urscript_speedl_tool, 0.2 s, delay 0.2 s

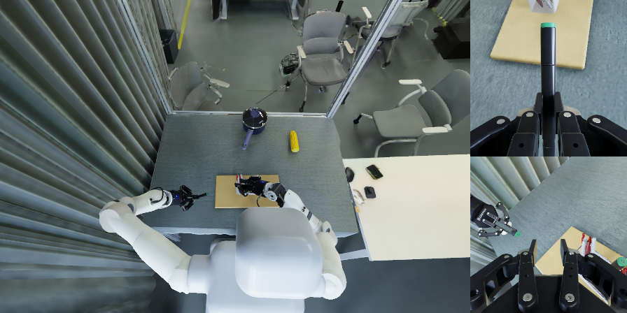R 4 1026 395, -75 52 39, 62 36 70, 37. L -230 1145 361, 63 74 26, 21 16 -96, 14. Camera 1259, -1 88 47, 100 2 0

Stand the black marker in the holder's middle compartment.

speedl(in_tool([0.016, -0.055, 0.054, 0.08, 0.06, 0.14]), a=5) # right
rq_move(144) # right
speedl(in_tool([0.121, 0.050, 0.061, 0.33, 0.37, -0.36]), a=5) # left
rq_move(255) # left
